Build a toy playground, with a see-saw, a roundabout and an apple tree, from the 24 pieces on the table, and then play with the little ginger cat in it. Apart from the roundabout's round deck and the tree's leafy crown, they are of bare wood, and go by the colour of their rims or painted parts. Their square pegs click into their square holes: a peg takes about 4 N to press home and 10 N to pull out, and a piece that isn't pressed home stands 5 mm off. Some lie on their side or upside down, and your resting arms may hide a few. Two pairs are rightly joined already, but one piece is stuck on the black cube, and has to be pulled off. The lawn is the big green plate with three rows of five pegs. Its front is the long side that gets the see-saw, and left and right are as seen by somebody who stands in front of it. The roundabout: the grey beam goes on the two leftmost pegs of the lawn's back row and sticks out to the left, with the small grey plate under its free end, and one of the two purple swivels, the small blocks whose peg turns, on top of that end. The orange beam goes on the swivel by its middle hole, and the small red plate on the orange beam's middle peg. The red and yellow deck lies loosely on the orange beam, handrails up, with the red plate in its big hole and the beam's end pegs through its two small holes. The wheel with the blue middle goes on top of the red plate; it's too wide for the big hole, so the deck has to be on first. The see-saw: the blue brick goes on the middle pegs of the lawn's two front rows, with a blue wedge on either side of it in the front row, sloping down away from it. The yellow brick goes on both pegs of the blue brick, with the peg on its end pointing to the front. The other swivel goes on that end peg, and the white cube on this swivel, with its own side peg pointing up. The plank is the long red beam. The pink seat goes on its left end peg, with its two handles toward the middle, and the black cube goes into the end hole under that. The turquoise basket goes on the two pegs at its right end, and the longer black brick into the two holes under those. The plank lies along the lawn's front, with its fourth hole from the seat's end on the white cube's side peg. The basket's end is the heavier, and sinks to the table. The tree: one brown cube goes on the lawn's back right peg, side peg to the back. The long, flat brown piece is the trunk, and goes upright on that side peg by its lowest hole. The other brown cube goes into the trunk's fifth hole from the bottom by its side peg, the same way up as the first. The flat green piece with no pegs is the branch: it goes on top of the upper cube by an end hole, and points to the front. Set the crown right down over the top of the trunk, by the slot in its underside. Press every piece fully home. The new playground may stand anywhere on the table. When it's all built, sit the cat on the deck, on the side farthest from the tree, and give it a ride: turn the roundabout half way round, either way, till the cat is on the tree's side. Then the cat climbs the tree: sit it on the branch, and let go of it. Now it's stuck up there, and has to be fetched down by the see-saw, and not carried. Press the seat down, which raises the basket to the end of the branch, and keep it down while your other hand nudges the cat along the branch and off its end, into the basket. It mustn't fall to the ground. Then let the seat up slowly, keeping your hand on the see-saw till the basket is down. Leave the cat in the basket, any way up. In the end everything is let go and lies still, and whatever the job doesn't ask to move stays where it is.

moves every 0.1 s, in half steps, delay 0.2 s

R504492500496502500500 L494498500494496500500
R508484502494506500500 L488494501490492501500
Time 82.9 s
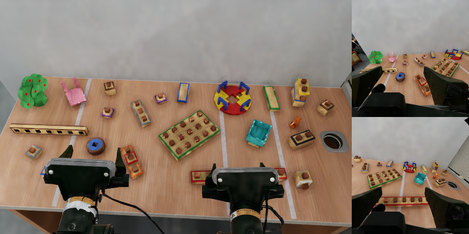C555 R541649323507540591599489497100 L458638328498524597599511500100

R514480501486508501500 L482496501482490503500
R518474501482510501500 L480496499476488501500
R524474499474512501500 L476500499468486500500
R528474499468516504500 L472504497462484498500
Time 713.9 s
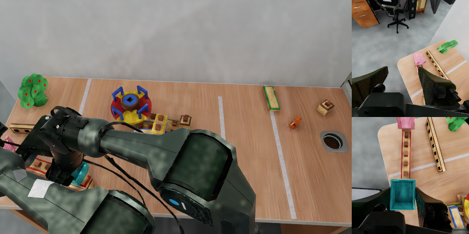C555 R441653322472595509531500595052 L398627315444576532549500587073

R500518500
R502522500
R502520500
R502518500
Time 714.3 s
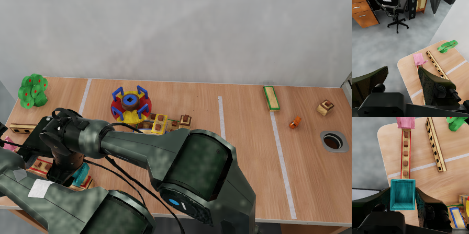C555 R441654322471595510531500595052 L398627315444576532549500587073

R500514500
R500514500
R502512500
R502508500
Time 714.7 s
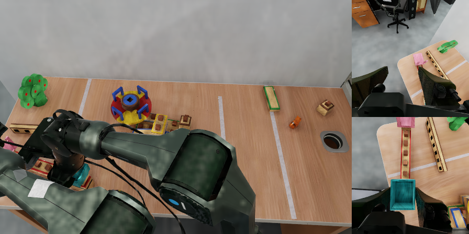C555 R441655322471595510531500595052 L398627315444576532549500587073

R502504500
R502504500
R502504500
R502504500
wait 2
R510516495496500494490
R518530491493500488490
R523542489491500484490
R529552486491498480490
R531554486491498478490
R533554484489498479490
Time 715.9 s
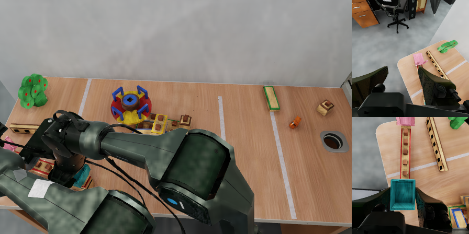C555 R441656323471595509531500595052 L398627315444576532549500587073

R533550484491498478490
R531546484491498480490
R531546484491498480490
R531546484491498480490
R518524491495500490490
R504502498500500498490
R500502498500500500490
R498500500500500502490
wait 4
R500500500
R502498500
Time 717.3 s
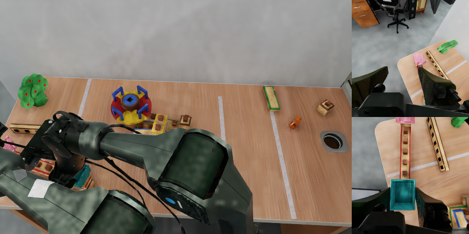C555 R441656323472595509531500595052 L398627315444576532549500587073

R502498500500500500522
R500498500500500500522
R500498500500498500519
R498492500
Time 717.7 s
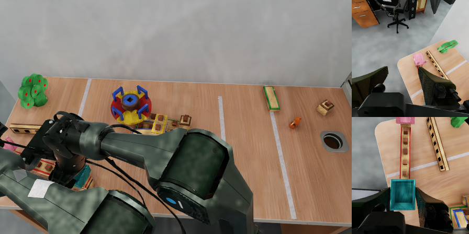C555 R441657323472595509532500595069 L398627315444576532549500587073

R498488500
R498488498
R498490498
R498490498
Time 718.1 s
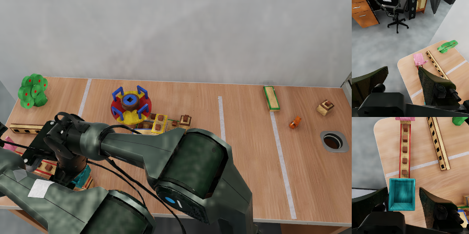C555 R441658323472596509531500595072 L398627315444576532549500587073

R498492498
R506468498
R514448497
R518440497 L502490508500500496465
R518444497 L503478516500500492465
R530454500500502498500 L506480530499496484478
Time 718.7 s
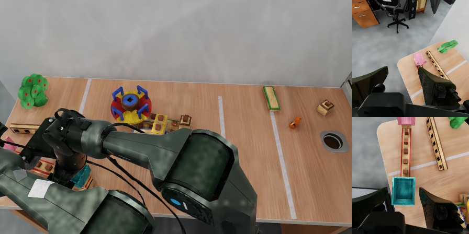C555 R442651322471595509530500595072 L398627315444576532549500587060

R544460506502504498500 L510492542499492478500
R562462507504504500500 L515512549497488474500
R577464508504504500500 L517524553495486474500
R578472504504504500500 L517526551495486476500
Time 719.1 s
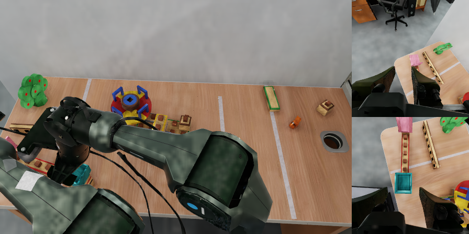C555 R448643323470595510532500595072 L399624321450581532546494589038

R582480504504504498500 L521532555493482480500
R586486501506506498500 L523538559491480482500
R592488501506506498500 L527544563489478483500
R564496501504504498500 L516530541491484488500
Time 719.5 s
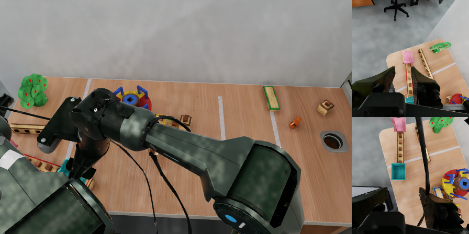C555 R460637323469594514535498594072 L403629331457587526538491592038

R566500503506504498500 L520532541492484492500
R574502502508504498500 L524536547490482495500
R588502501510506497500 L531544556488480495500
R590504505510508497500 L535548556488480499500
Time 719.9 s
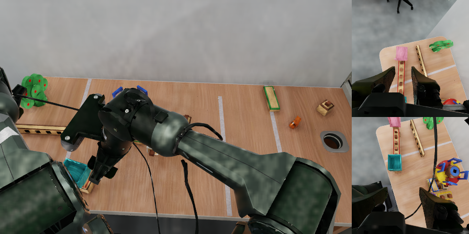C555 R472635323469593517537496593072 L407634339461590519529492596038

R593508507512508497500 L537550554490480503500
R593512507512510497500 L537550552492480506500
R564512507510506497500 L524532535494486506500
R562512507510506495500 L524534533494486508500
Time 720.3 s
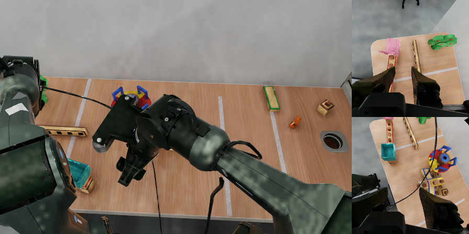C555 R487634323469592523542491590072 L413643349460591510519497598038

R571514510512508493500 L528540539497488510500
R587516509514510493500 L536550546497486510500
R565514509510508493500 L526536533496490508500
R565512511510510491500 L520536529498492508500
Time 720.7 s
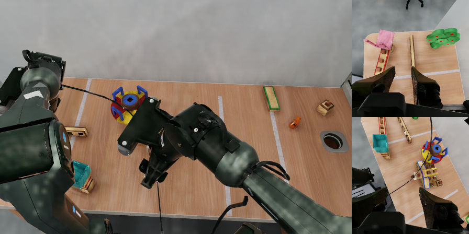C555 R498635324472591529547486587072 L418650355456590506512499599038

R571512514511512489500 L517538527501494510500
R587514517513514487500 L522546529501494510500
R565512513509510489500 L515534523500496508500
R563508515509510489500 L509534514500498506500
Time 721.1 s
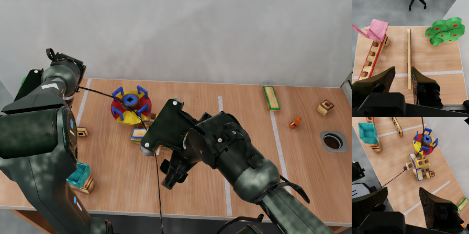C555 R509636325477590536552480583072 L422656360453588504507499600038

R563506517509510489500 L504532508
R565508519509512487500 L502534506
R547508514505508490500 L502528504
R539512512505506490500 L500518502
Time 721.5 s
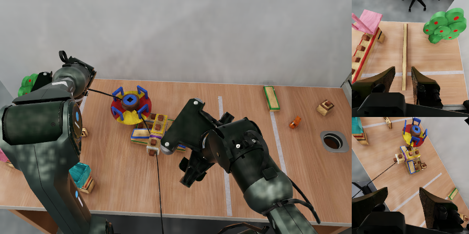C555 R519636327483589541556474579072 L423661362451587505506498600038

R535514510506506492500 L500510500496502504500
R535514510506506492500 L500506498496502504500
R526512509504504494500 L500506498
R520516505502502494500 L500506498
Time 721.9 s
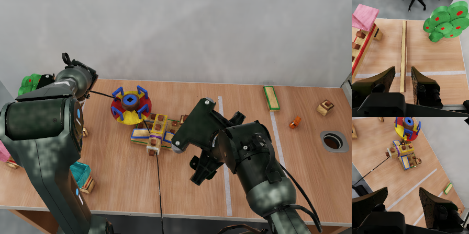C555 R524637329488589544558470576072 L423662363451587505506497600038

R516520503 L500506496
R514522501502502496500 L500504496
R512522501
R510520501
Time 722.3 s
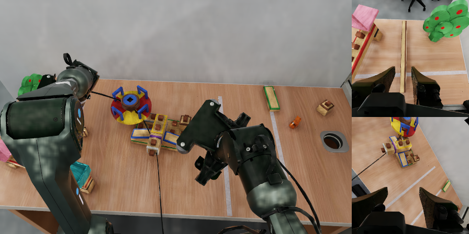C555 R526639329490589545558469575072 L423663362450587505507498600038

R510516501
R506512502
R504508502
R502506502
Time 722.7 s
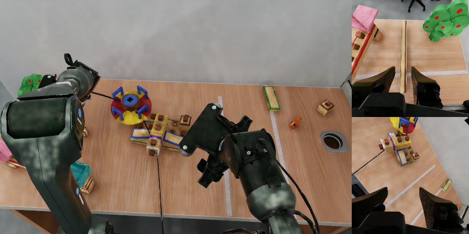C555 R528641329491589545558468574072 L423663363450587505507499600038

R502506502
R500506502
R500506502
R500504500
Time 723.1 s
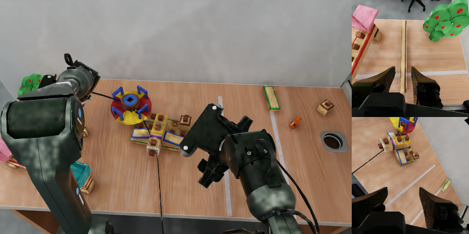C555 R528641329491588546558467574072 L423663362450587505507499600038

hold
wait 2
L492514500
L486526501
L484528501500498500500
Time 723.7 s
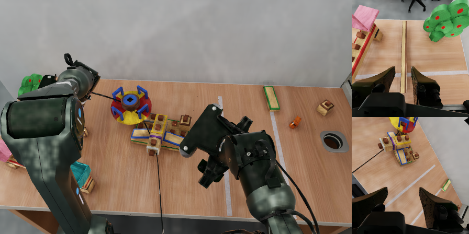C555 R528642329491588546558467574072 L423663362450586504507499600038

L482526505
L482520507
L484518507
L484518507
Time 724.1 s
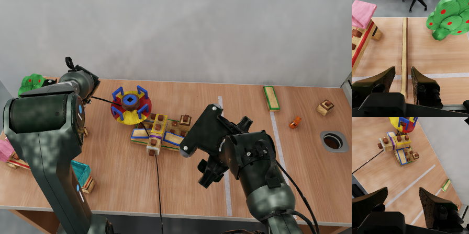C555 R528642329491588546559467574072 L422668362450586502506501600038

L488514507
L488514507
L488514505
L488512505
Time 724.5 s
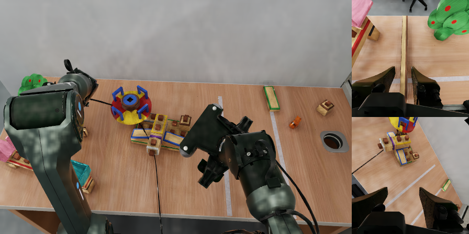C555 R528642329491588546559467574072 L420670362449586502506501600038

L490508505
L492504506
L494502506504500500462
L496502506504500500462
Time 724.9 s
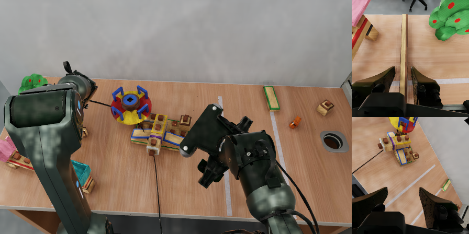C555 R528642329491588546559467574072 L419671362449586502506501600038

L496502504504500500477
L496502504504500498486
L496502504504500498486
L496500502502500500486
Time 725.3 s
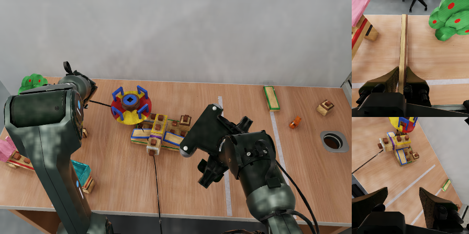C555 R528642329491588546559467574072 L419671362449586502506501600016

hold
hold
hold
hold
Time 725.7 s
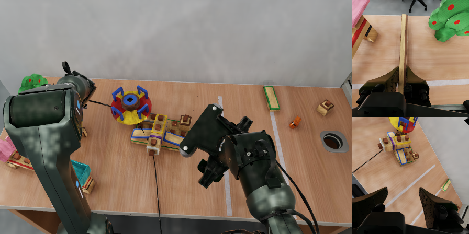C555 R528642329491588546559467574072 L418671362449586503506500600016

R500484500500504502500
R500466500500508504500
R500458498501514510500
R500456498501518514500
R498460496501524522500
R496460496502532530500
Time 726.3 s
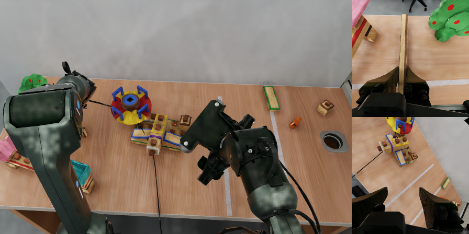C555 R528638329491588546564469571072 L418671362449586503506500600016

R492462498502536536500
R490464501502536538500
R488466503502534538500
R486466503502534538500
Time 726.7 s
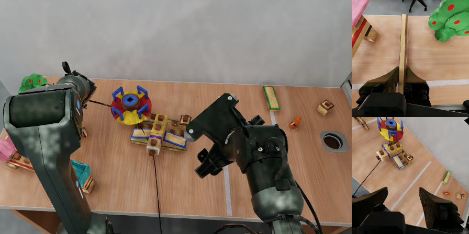C555 R528633329487587548580481557072 L418671362449586503506500600016

R484466505502534540500
R484466507502534540500
R482468509500532540500 L502480500
R483468511500532540500 L504458502500500498490
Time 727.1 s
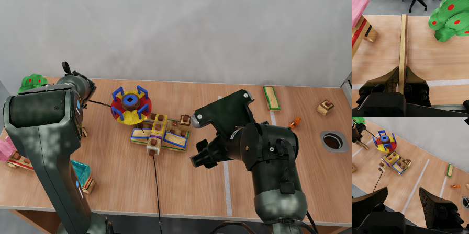C555 R527630329480584551591498540072 L418671362449586503506500600016

R483468513500530542500 L514434499502500496490
R483468517498530542500 L522416497504500494490
R485468517500526538500 L531408482508502492490
R485468517500524536500 L537410472510502491490
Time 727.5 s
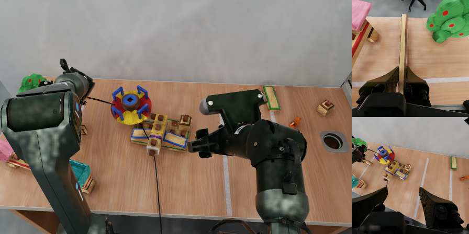C555 R525627331472579555596518523072 L420665362451587505506498600016

R489474517498520530500 L540422468510504491490
R489476517498518530500 L546432458509506489490
R489478517497518528500 L550436451509506487490
R489476519498518530500 L553436445511508487490
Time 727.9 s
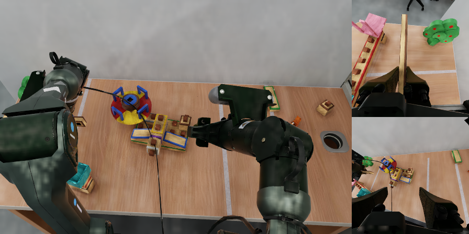C555 R524624333467575558594534510072 L424653358455589511506490599016

R491480515499512522500 L542454462507506490490
R493478516499512524500 L544460458509508489490
R491478520499514526500 L552460453511510487490
R491478520497516528500 L552460451511512487490
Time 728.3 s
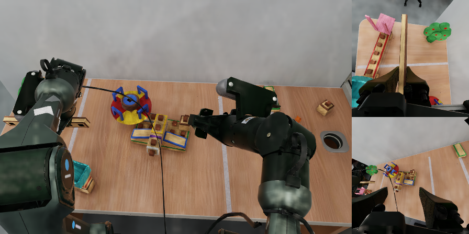C555 R523622335463572560589545501072 L430645351460590518507483598016

R491474524498518532500 L557462447513512485490
R496470530496522536500 L563464445513514483490
R495474526497516528500 L550474457509512485490
R497476526497514528500 L556478459509516483490
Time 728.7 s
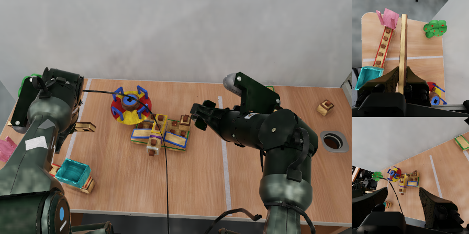C555 R522621338459567561581558490072 L438639343467590528510474596016

R497476528498516530500 L566480454511520481490
R497476526499514528500 L564482461511518483490
R497476528498516532500 L572482462511522479490
R500474534496518536500 L580482466513524475490
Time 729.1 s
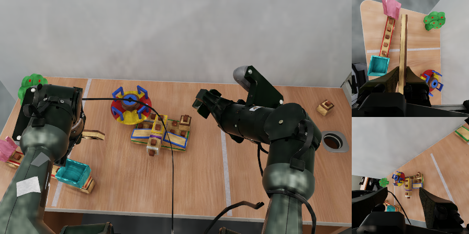C555 R522619341455563563570569481072 L446636336477591536513466593016

R502476530497514528500 L567486472509522480490
R502476534498516530500 L573482482509524478490
R504476538496518536500 L582476490509528476490
R508476546494520540500 L592466501509532472490
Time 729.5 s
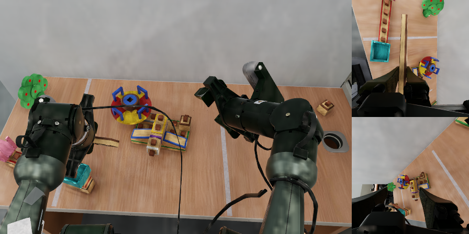C555 R522618345451559565556578472072 L456635332491590543517459590016

R513476549494522542500 L599460509506532470490
R510478538498516530500 L575462510505526478490
R510480536497514528500 L569460520503524480490
R512482539496514530500 L572458528501526480490
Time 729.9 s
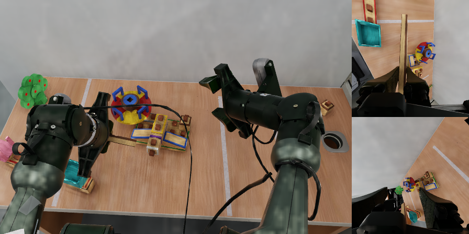C555 R523617351447552567535585461072 L468630333510588547522452585016

R512484537497514528500 L568462530501524482490
R512486543496516532500 L566460533501524484490
R515488549492518536500 L564462535501522484490
R519494557488520543500 L566460541501522484490
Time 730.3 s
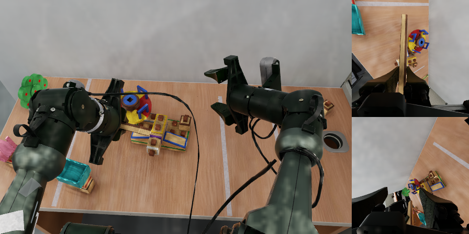C555 R524617356445548569520587455072 L477626338521586546525450583016

R521498559488520543500 L568462544501522482490
R519504559488518541500 L571462550501522482490
R517506557490516539500 L573462556501524482490
R512502547492512530500 L563466549503520486490
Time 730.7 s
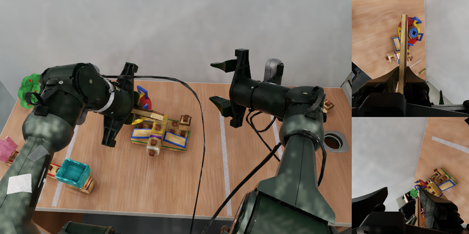C555 R527619364443542570495584446072 L485622346532585542527449582016

R509508548491510528500 L563468551503520486490
R507514552489510529500 L565470555503520484490
R505514550491510526500 L563472553503520486490
R499518548491506524465 L565476557503520484490
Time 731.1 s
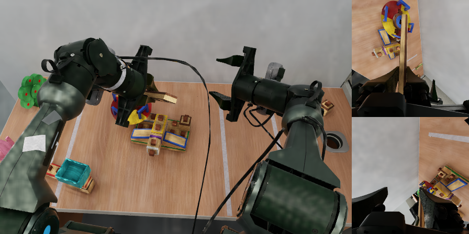C555 R529623371442539571478577440072 L493619355541583539529448580016

R495520548491504524465 L567480561505520484490
R492520546491502522478 L565482555505518484490
R484522547491500518495 L567486557505518484490
R476522545493496514500 L567488557505516484490
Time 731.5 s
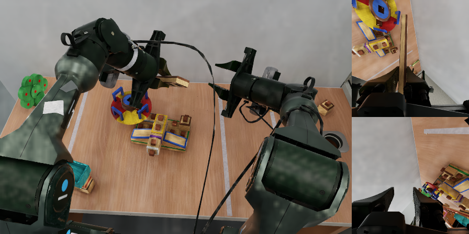C555 R528629378439538570467568435039 L501619365549580535531447579016

R474520543495496512500 L563490555507516486490
R482510533499496510500 L550486539507514488490
R481502529500496508500 L546488530507512490490
R481498525502496506500 L543490524507512490490
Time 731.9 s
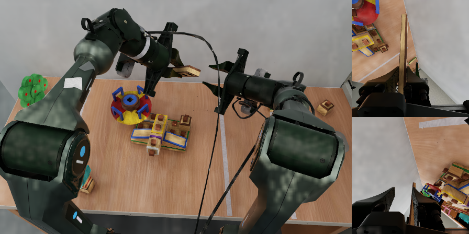C555 R524635384435538566464562430038 L508621374555577532532445578016

R479496523504494504500 L541492522509512489490
R483496521504496504500 L539492518509510489490
R489492519 L533486514508510492490
R489492517504496502500 L530486508508508492490
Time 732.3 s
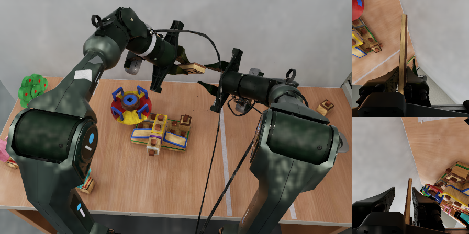C555 R522637386433538564465560428038 L511623378558575531532444576016

R487492517504496502500 L528488503508508492490
R485492517504496502500 L528492501508508492490
R485494517504496502500 L528498499508510494490
R487494515504496502500 L528498499506508494490
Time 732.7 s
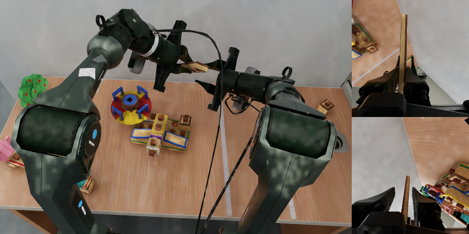C555 R520638388432538563467560427038 L513624379560573531532442575016

R491492513 L524494499506508494490
R495490510 L522488497506506494490
R496488508 L518486497506506496490
R498486508 L518486497506506496490
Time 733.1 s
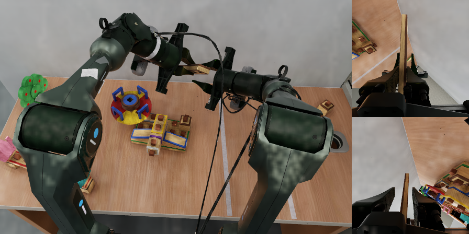C555 R518639389431538561468560426038 L514626380562573531532441575016

R498486508 L518484495506506496490
R498488506 L518484495506506496490
R498492504 L514486495504506498490
R498496502 L508488498
